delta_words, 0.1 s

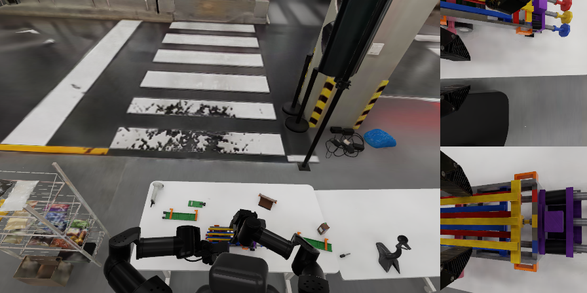R 110 1286 527, -25 97 1, -3 0 -100, 69. L 54 1274 376, 51 86 -1, -2 0 -100, 34. Camera 1398, 2 72 69, 100 -3 0

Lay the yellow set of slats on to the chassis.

R down 6 tipaway 0 close 41 L right 0 close 1
